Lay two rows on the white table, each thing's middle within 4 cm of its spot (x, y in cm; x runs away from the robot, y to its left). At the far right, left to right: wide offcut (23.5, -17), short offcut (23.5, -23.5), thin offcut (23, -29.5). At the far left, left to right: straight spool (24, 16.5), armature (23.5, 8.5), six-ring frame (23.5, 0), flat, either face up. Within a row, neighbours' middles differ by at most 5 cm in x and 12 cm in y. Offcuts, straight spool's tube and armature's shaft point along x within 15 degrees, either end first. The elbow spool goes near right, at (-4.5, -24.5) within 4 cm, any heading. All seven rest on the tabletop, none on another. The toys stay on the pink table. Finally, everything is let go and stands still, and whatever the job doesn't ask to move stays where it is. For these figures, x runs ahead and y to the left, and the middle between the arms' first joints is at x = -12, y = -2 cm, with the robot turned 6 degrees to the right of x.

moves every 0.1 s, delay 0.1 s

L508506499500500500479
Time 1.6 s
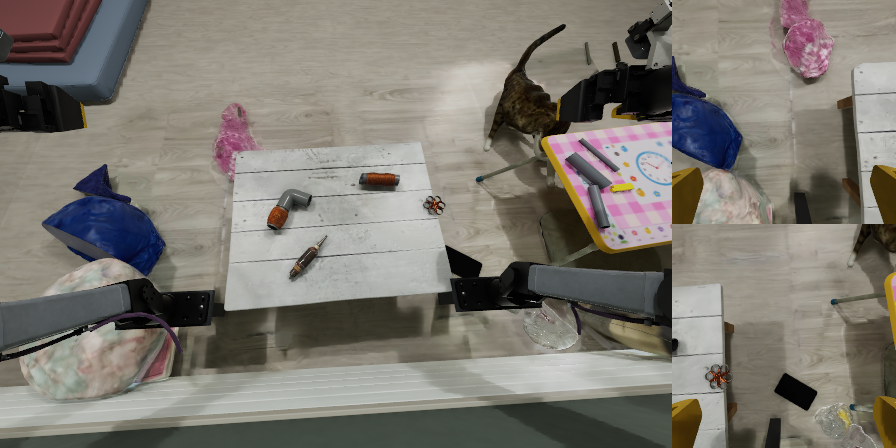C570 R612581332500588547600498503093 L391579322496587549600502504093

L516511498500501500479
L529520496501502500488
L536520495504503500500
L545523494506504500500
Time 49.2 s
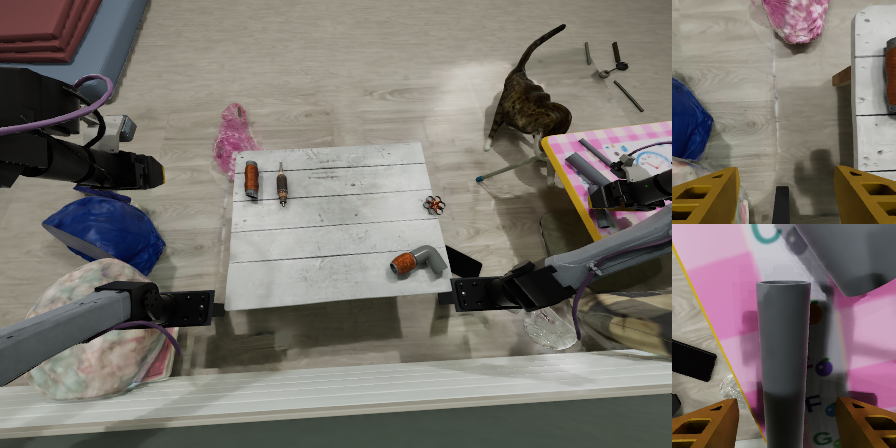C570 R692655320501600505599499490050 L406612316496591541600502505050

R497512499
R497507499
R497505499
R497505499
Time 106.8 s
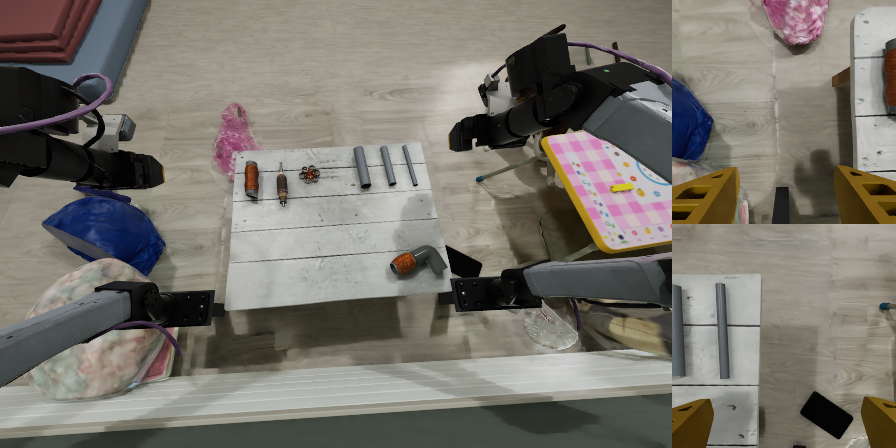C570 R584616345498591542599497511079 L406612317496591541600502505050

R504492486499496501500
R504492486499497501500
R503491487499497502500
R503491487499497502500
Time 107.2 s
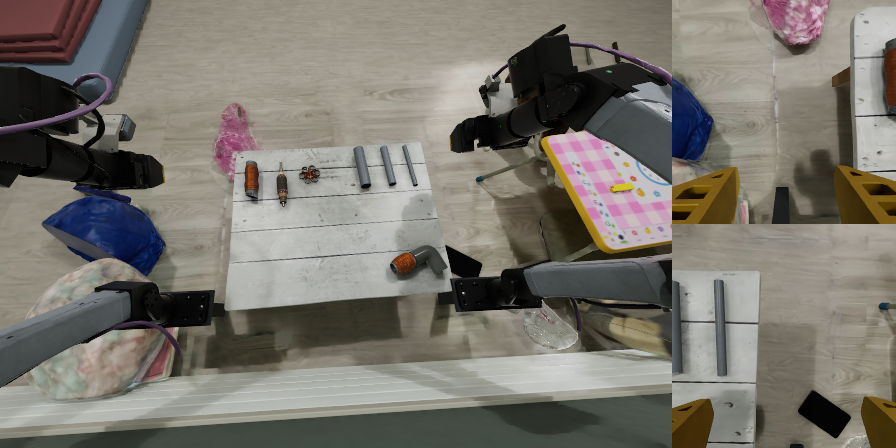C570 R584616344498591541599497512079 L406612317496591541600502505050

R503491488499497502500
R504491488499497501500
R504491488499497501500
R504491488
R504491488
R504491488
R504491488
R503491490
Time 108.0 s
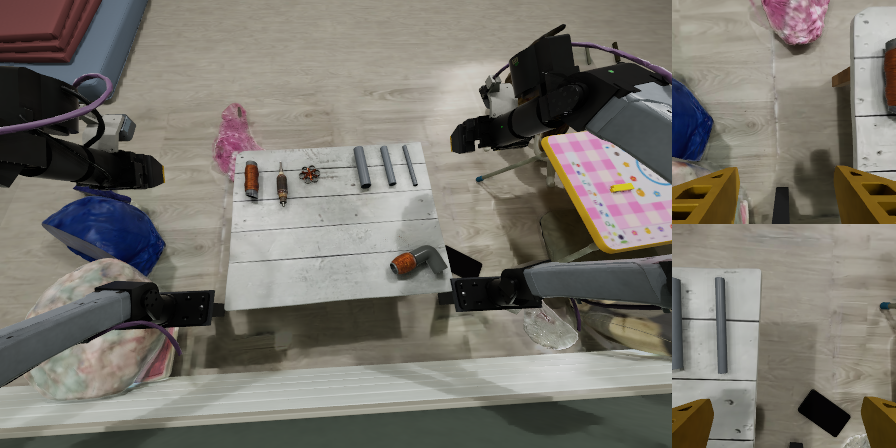C570 R585615343497591541599497513079 L406612317496591541600502505050

R501494493
R500498496
hold
hold
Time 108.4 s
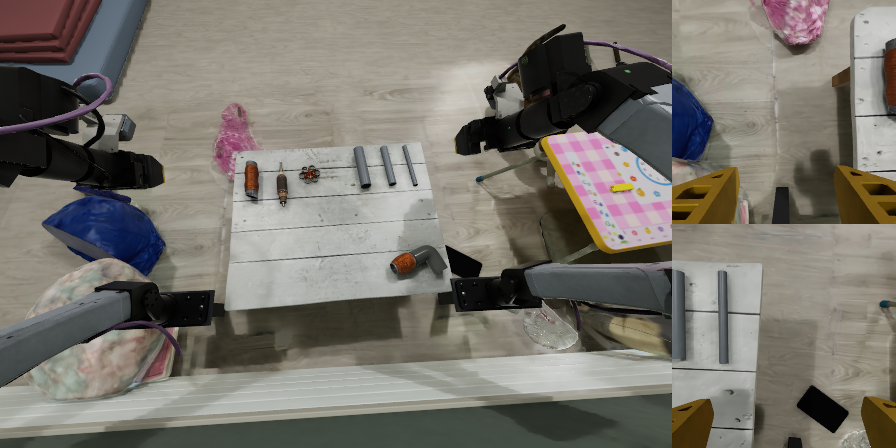C570 R585614341496591540599498514079 L406612317496591541600502505050

hold
hold
hold
hold
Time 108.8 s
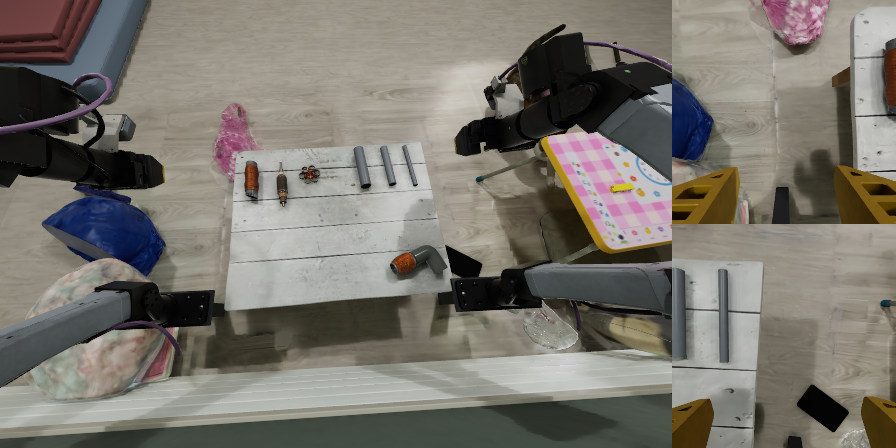C570 R585614341496592540599498515079 L406612317496591541600502505050

hold
hold
hold
hold
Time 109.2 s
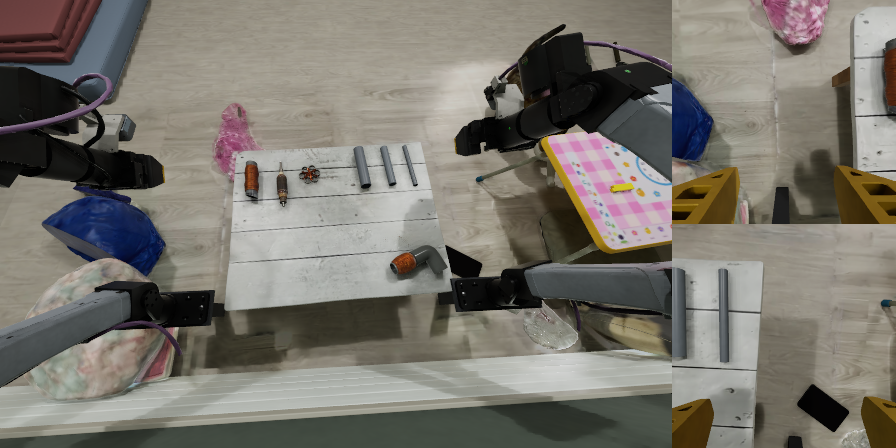C570 R585614341496592540599498515079 L406612317496591541600502505050

hold
hold
hold
hold
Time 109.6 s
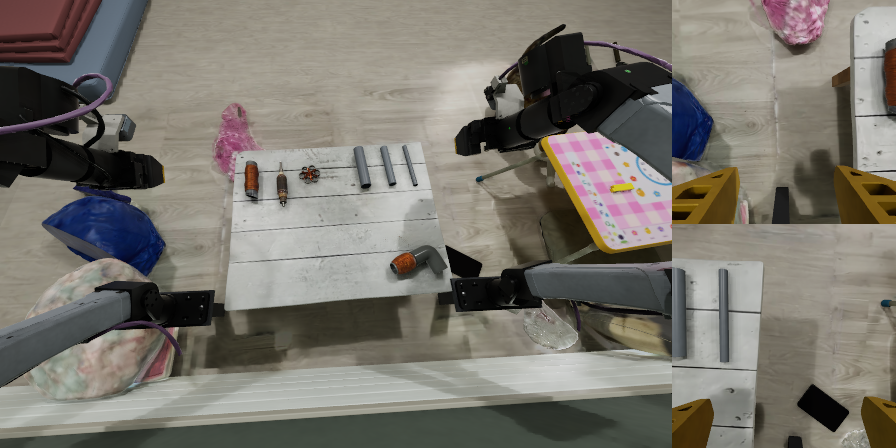C570 R585614341496592540599498515079 L406612317496591541600502505050

done
